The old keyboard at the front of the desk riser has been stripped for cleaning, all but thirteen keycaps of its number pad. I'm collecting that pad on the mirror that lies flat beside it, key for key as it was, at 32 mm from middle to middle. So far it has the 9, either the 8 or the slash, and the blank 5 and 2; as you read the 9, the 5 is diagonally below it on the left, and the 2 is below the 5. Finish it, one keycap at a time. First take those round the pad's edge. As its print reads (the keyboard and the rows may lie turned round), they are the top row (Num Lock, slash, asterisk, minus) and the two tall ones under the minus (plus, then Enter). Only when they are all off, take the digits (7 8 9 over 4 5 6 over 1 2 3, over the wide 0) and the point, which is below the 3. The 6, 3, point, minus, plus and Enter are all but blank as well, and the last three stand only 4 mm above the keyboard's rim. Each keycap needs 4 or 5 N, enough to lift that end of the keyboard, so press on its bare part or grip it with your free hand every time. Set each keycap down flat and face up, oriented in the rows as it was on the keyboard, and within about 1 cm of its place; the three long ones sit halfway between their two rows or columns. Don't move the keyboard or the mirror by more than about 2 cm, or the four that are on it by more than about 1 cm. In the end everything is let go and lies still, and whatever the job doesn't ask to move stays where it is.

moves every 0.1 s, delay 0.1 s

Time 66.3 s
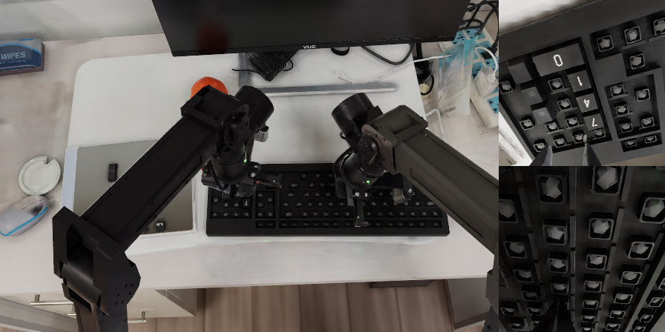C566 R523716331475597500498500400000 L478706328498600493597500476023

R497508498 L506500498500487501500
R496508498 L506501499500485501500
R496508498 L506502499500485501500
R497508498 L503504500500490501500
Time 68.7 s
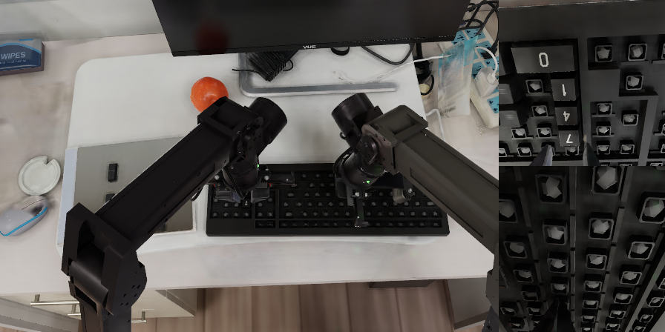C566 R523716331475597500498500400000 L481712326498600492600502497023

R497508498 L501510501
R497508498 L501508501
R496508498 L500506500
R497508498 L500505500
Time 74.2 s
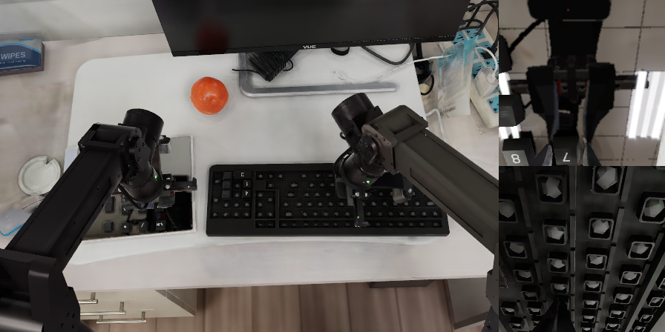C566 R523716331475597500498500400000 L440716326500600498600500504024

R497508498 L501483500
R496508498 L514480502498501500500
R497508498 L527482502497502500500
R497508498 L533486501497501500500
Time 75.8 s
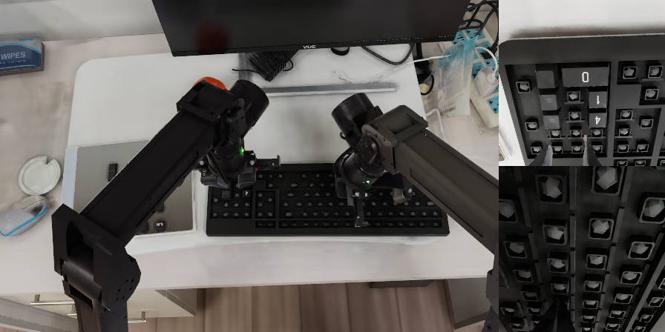C566 R523716331475597500498500400000 L478707332499600494600501498024

R497508498 L511501500498500500500
R497508498 L509501499
R496508498 L506500498
R496508498 L503503498
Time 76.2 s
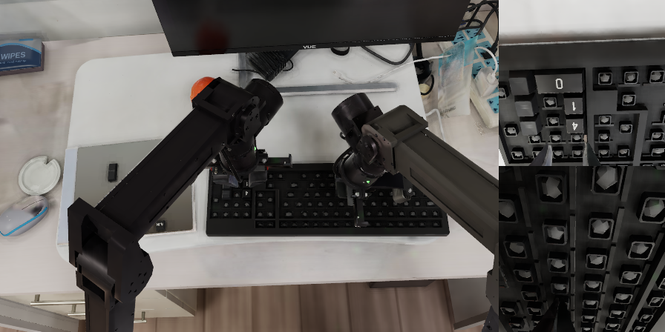C566 R523716331475597500498500400000 L481707332499600493600501498024

R496508498 L501506498
R497508498 L501508498
R497508498 L502508499
R496508498 L502504499
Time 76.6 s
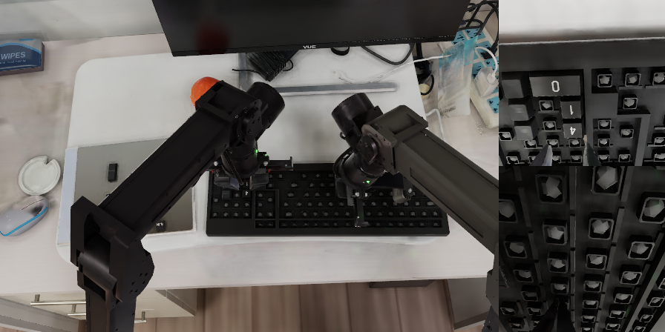C566 R523716331475597500498500400000 L481710332498600493600502498024

R496508498 L502502499
R497508498 L502501499
R496508498 L502500499
R496508498 L501500499
R497508498
R497508498
R496508498
R497508498
R497508498
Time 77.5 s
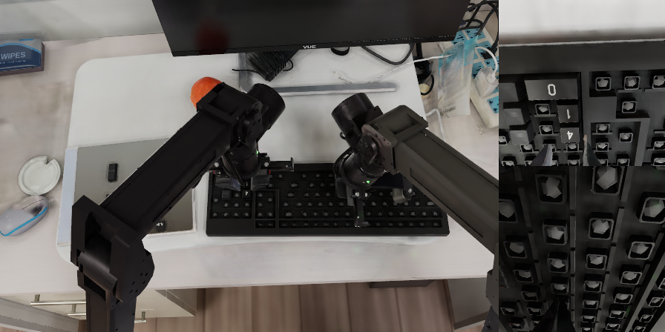C566 R523716331475597500498500400000 L481710332499600493600501498024

R496508498
R496508498
R497508498
R497508498 L501505499
R496508498 L501510499499501500500
R496508498 L501512499
R497508498 L500511500
R496508498 L500509501
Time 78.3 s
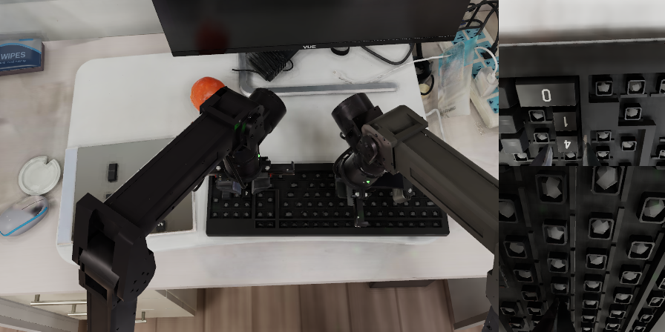C566 R523716331475597500498500400000 L481714331498600491600502498024

R496508498 L500507501
R497508498 L500505501
R496508498 L500503501
R497508498 L500502501501500500477
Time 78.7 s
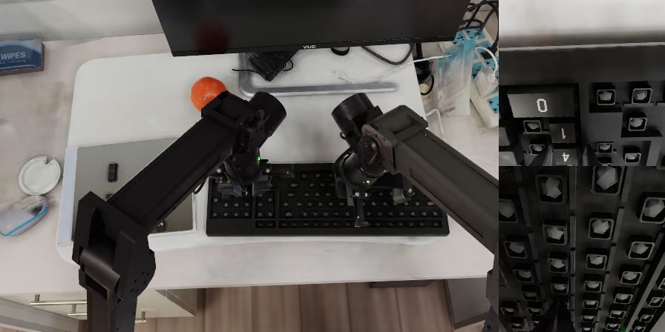C566 R523716331475597500498500400000 L481715331499600492600501498024

R497508498 L500502500500500500477
R496508498 L500502500500500500485
R496508498 L500501500500500500485
R497508498 L500501500500500500485
R497508498 L500498501
R496508498 L500494501
R496508498 L500490501
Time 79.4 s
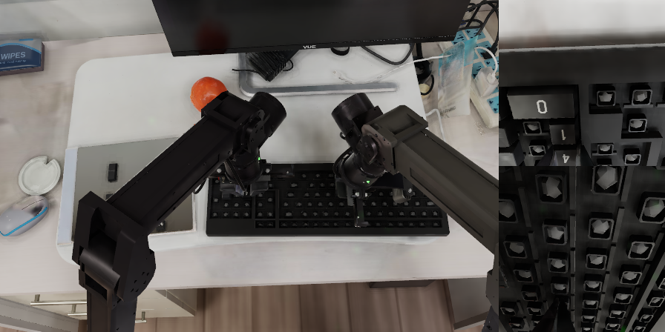C566 R523716331475597500498500400000 L481715331498600491600502498016

R497508498 L500485501
R496508498 L500478502
R496508498 L499474501
R497508498 L498483499
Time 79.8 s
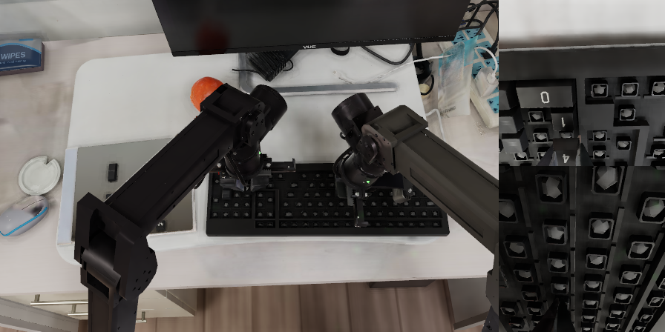C566 R523716331475597500498500400000 L482709332499600492600501498016

R497508498 L498491498
R496508498 L498496499
R496508498 L499496499
R497508498 L499496499
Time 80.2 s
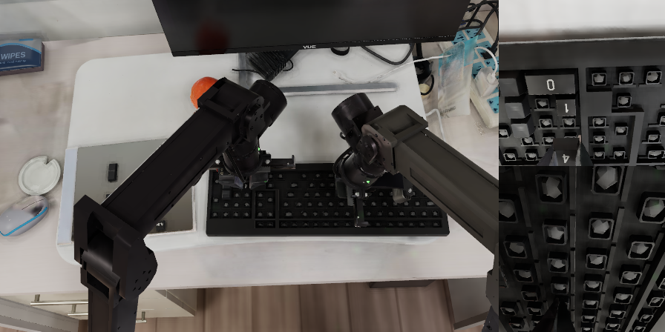C566 R523716331475597500498500400000 L482708332498600492600501498016

R496508498 L499497499
R496508498 L499497500
R497508498 L500497500
R497508498
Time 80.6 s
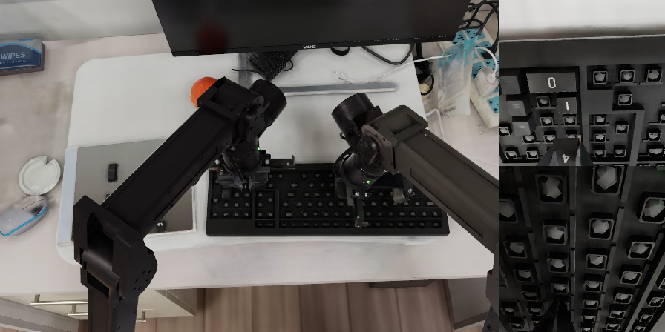C566 R523716331475597500498500400000 L481708332498600491600502498016

R496508498
R496508498
R497508498
R497508498
R496508498
R496508498
R497508498 L485498501501499500490
R496508498 L470496502502498500490
R496508498 L472496504
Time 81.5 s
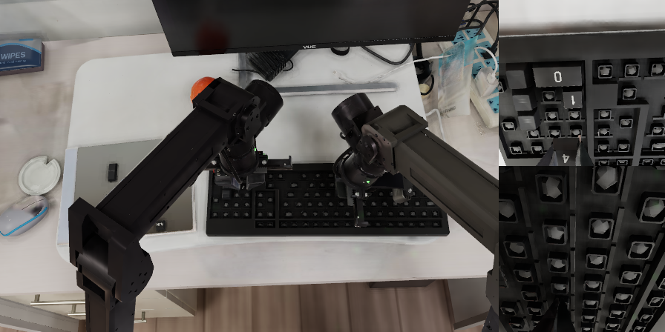C566 R523716331475597500498500400000 L475706331499600492600501501016

R497508498 L472500505
R496508498 L469503503502500500490
R497508498 L462503504
R497508498 L462503505
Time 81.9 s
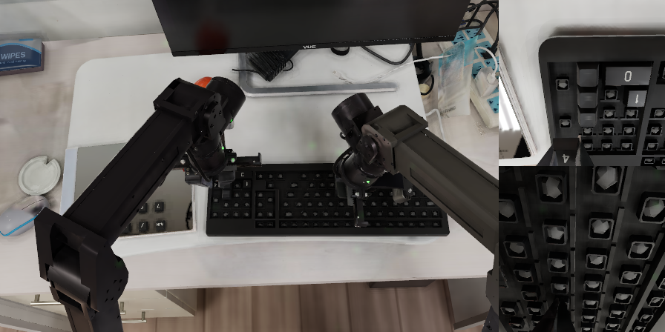C566 R523716331475597500498500400000 L464706332500600494600500502016

R496508498 L463505504502500501490
R497508498 L463506504
R497508498 L463508505502500501490
R496508498 L462511504
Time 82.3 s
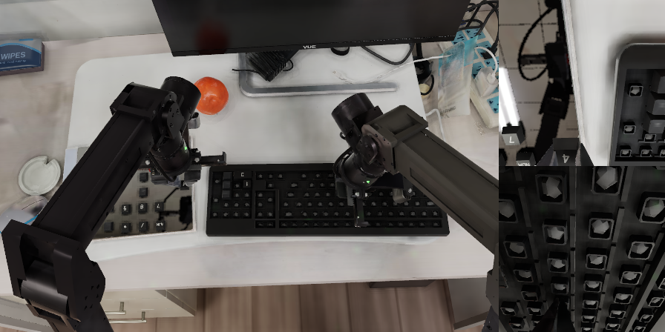C566 R523716331475597500498500400000 L450707333500600495600500504016

R496508498 L469510504502500501490
R497508499 L478513504
R496508498 L485517503503500501490
R496508498 L491517502
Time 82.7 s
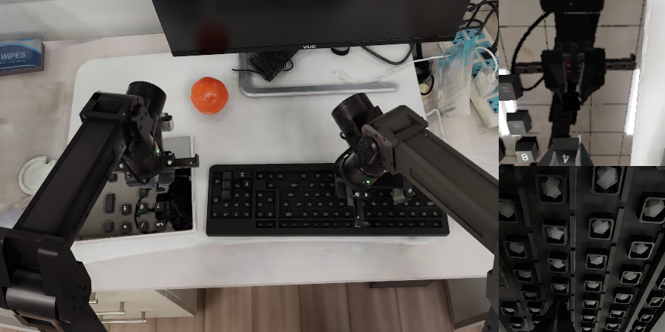C566 R523716331475597500498500400000 L441712334500600496600500505016

R497508498 L496514503
R497508498 L498510503
R497508498 L498508502
R496508498 L498507502
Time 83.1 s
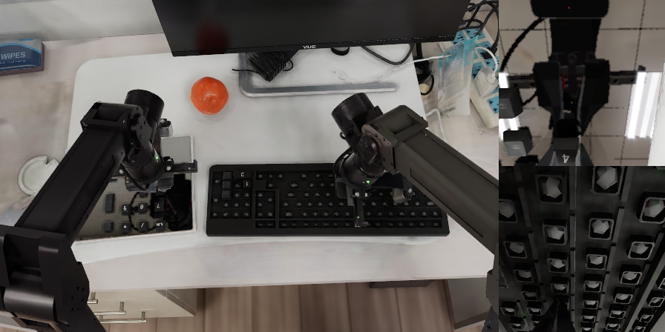C566 R523716331475597500498500400000 L440715334500600498600500505016

R497508498 L498507501
R497508498 L498506501499500500514
R496508498 L498505500499500501508
R496508498 L498504500499500501505
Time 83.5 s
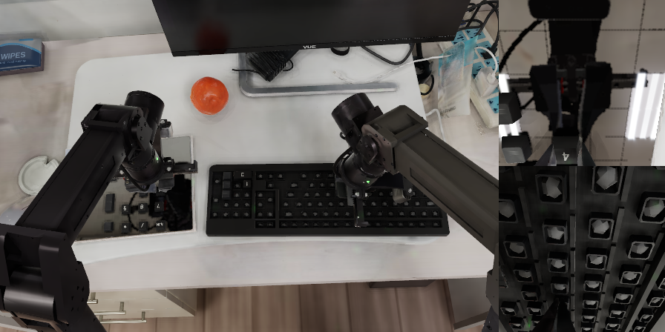C566 R523716331475597500498500400000 L440716334500600498600500505025

R496508498 L499503501
R497508498 L499503501
R497508498 L499503500
R496508498 L499493500
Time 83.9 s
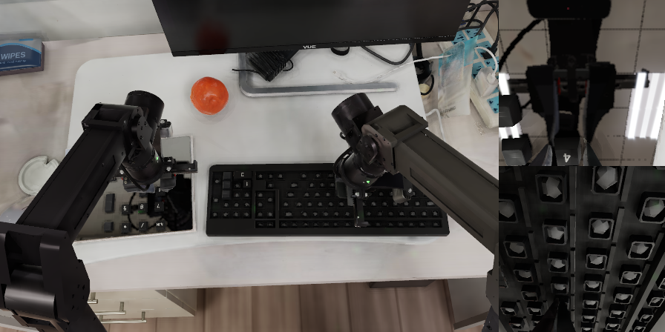C566 R523716331475597500498500400000 L440716334500600498600500505024

R496508498 L500483500
R497508498 L514481500499501500500
R497508498 L527483500498502500500
R496508498 L534486500498502500500
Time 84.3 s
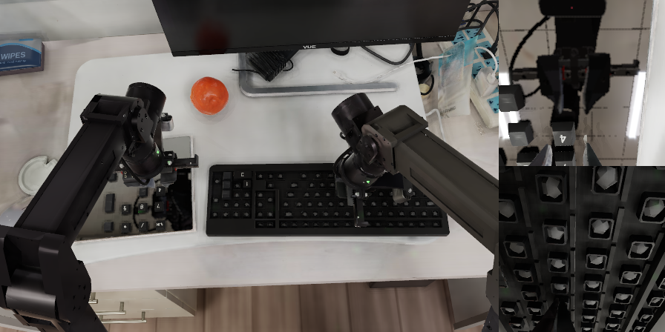C566 R523716331475597500498500400000 L446709336500600497600500502024

R496508498 L534491499
R497508498 L536494499498500500500
R496508498 L537496500
R497508498 L524498500
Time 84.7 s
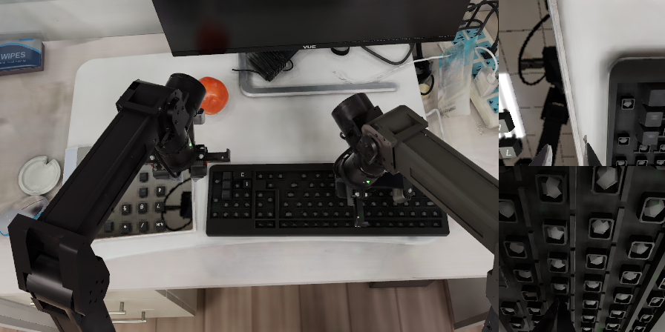C566 R523716331475597500498500400000 L459707336499600496600501500024

R497508498 L524498500498499500500
R496508498 L530498501
R496508498 L536499499498501500500
R497508498 L526500498
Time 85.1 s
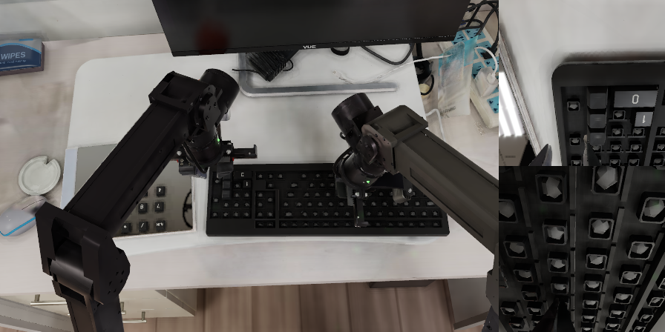C566 R523716331475597500498500400000 L470706336499600495600501499024

R497508498 L520501499
R496508498 L519502500498499500500
R496508498 L518503500
R497508498 L515503498498500500500
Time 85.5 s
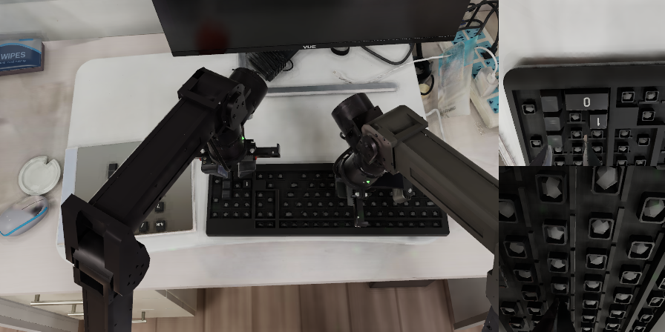C566 R523716331475597500498500400000 L477707337499600494600501499024

R496508498 L512501499
R496508498 L511501499
R497508498 L507501498
R496508498 L503504498498500500500
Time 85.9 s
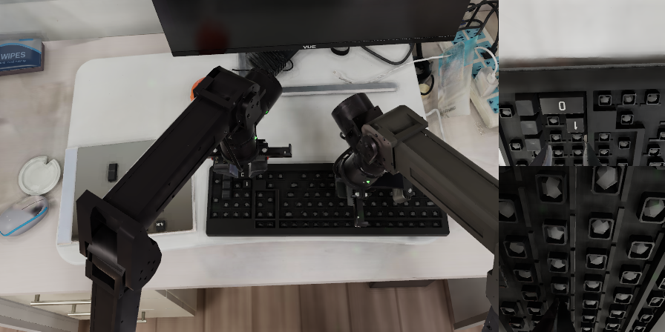C566 R523716331475597500498500400000 L481707337498600493600502498024

R496508498 L501506498
R496508498 L501508498
R497508498 L502508499
R497508498 L502505500
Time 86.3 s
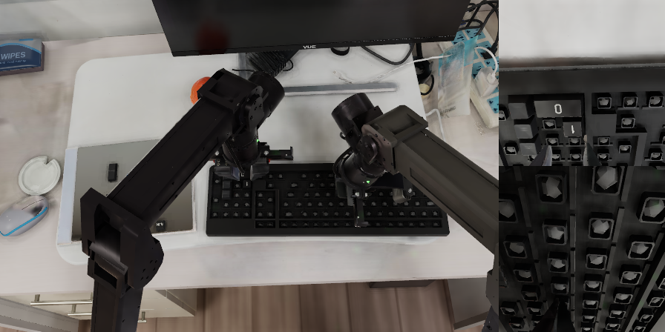C566 R523716331475597500498500400000 L481710336498600492600502498024

R496508498 L502503500
R496508498 L502502499
R497508498 L502501499
R497508498
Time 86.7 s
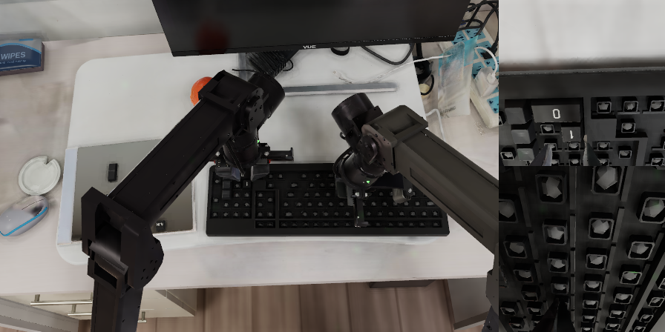C566 R523716331475597500498500400000 L481710336498600492600502498024

R496508498
R497508498
R497507498
R496508498
R497508498
R496508498
R496508498
R497508498
R497508498 L500505500
R496508498 L500510499
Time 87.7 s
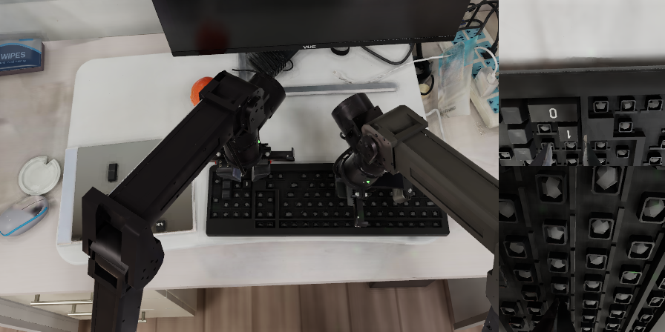C566 R523716331475597500498500400000 L481711336498600492600502498024

R497508498 L499511499
R497508498 L500509500
R496508498 L500505501
R496508498 L501503502
